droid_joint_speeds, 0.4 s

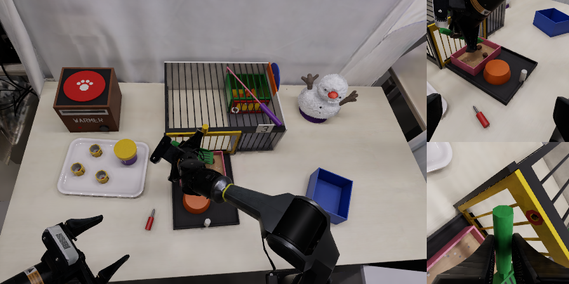R joints 51 113 -73 -59 32 33, 386 5 132, 69 11 -71, 66 -49 57, 15. L joints -51 13 -16 -4 33 2, 109 158 231, 56 -70 -44, -78 -63 1, 99. Camera 3 3 867, 48 -11 -87, -3 -99 10

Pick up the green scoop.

[0.01, 0.07, -0.06, 0.02, -0.03, 0.00, 1.00, 0.00, 0.00, 0.00, 0.00, 0.00, 0.00, 0.00]
